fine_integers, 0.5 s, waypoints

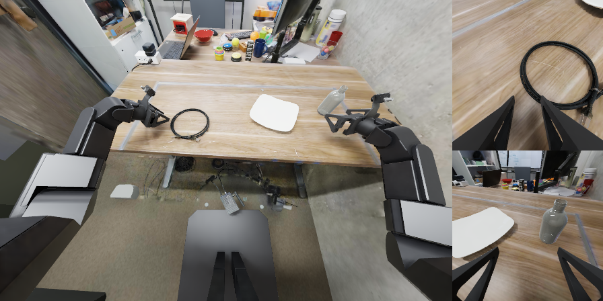R 594 -425 98, 90 25 -35, 27 -96 0, 99. L 624 297 44, 50 -50 -70, -71 -71 0, 44. Base. Camera 220 23 461, 49 0 -87, 0 -100 1
59375,-42527,9797,-24334,-3319,-16977,9907,62406,29678,4415,24546,-10130,10202,4357,0,0,0

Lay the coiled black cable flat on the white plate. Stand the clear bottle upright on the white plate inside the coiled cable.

59375,-42539,9795,-24350,-3321,-16954,9900,62420,29808,4472,24574,-10145,10188,4382,985,-830,0
